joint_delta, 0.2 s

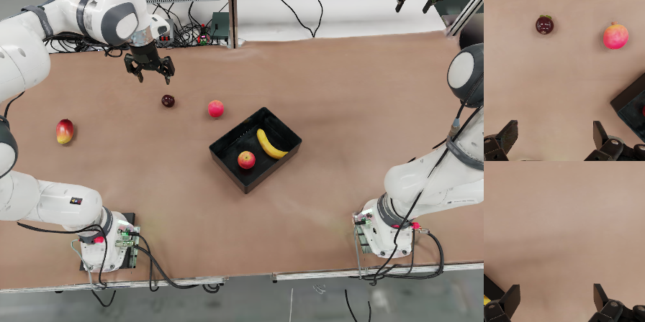R joints -7 6 0 -82 2 87 -2, 579 -588 472, -5 2 -100, -6 -100 -2, 84. L joints -11 -12 -19 -120 -2 106 -22, 420 288 361, -3 4 -100, -9 -100 -4, 84. Camera -249 9 1076, 44 -1 -90, -4 -100 -1

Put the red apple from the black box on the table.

L460515445453487578457500
